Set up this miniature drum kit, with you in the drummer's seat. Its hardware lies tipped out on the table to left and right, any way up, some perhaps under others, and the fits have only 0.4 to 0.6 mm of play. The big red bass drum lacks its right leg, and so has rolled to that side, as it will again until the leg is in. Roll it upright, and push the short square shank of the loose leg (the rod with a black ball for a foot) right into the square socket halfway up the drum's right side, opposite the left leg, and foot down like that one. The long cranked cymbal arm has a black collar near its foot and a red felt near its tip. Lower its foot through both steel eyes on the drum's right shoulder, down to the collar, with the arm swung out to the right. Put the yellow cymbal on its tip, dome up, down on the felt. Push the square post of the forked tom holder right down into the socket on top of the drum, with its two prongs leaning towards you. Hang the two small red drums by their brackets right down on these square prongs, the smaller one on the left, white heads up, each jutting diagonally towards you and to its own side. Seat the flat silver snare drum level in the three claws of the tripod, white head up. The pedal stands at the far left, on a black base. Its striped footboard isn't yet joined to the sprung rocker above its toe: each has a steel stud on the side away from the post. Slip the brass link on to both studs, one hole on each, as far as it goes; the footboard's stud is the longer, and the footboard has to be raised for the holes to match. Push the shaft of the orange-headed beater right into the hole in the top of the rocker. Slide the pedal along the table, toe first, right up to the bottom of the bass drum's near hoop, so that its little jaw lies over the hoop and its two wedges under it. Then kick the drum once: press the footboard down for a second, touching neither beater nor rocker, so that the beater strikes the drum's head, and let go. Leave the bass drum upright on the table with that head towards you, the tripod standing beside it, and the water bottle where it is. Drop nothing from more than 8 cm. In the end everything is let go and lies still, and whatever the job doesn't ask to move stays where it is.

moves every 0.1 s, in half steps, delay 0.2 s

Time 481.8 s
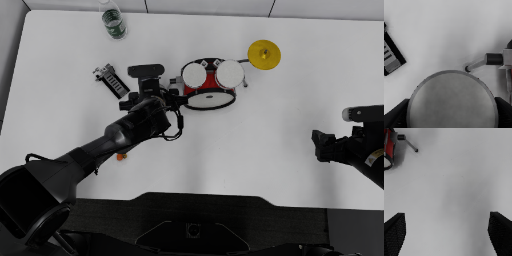C575 R569650291492582557599502510076 L472690326492585551599503511071

L500504498
L500504498
hold
hold
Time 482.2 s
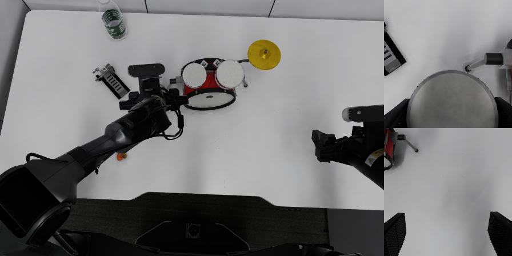C575 R569650291492582557599502510076 L472690326492586551599503511071

hold
hold
hold
hold
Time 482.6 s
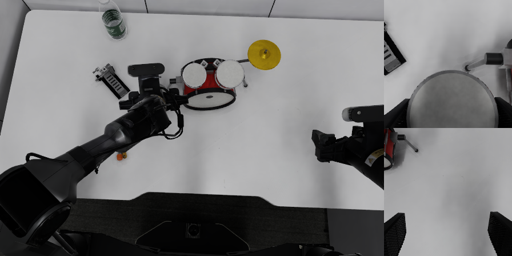C575 R569650291492582557599502510076 L472690326492586550599503511071

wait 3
L498500498
L498498496
L496498496
L494498496
L496498498
L496498500
L500498500
L504498502
L504498498
L506498494
L502498494
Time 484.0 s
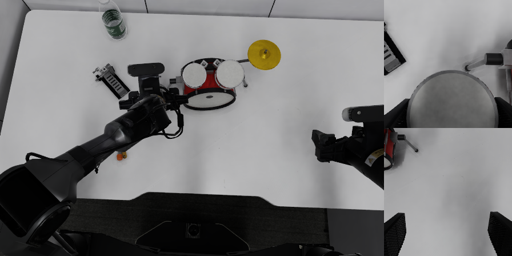C575 R569650291492582557599502510076 L472690326492586550599503511071

L500498494
L500498496
L500498498
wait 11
L498498498
L496496498
L498496500
L498496502
L500496502
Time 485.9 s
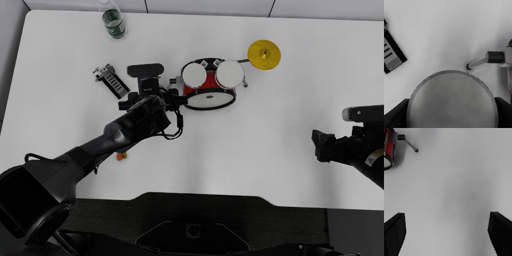C575 R569650291492582557599502510076 L472690325492586550599503511071

L500496502
L500496502
L500496502
L500496502
L500496502
L500496502
L500496502
L500496502
L500496502
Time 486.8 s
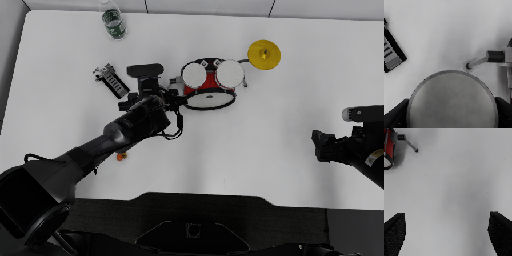C575 R569650291492582557599502510076 L472690325492586550599502512071

L500498504
L500498504
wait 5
L502500502
L504502504
L504502504
L502502504
L502504502
L500504502
L500504502
L500504502
hold
hold
hold
hold
L500504502
L500506502
L500506500
L500506498
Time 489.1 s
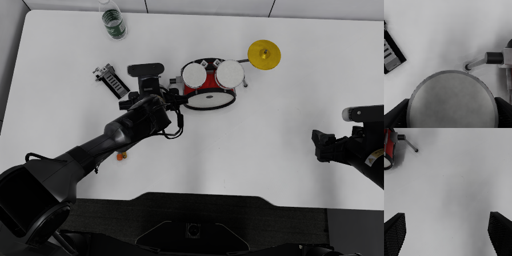C575 R569650291492582557599502510076 L472690326492586550599503511071

L500506498
L500506498
L500506498
L500506498
L500504498
L500504498
L502504498
L500504498
L500504498
L500504498
L500504498
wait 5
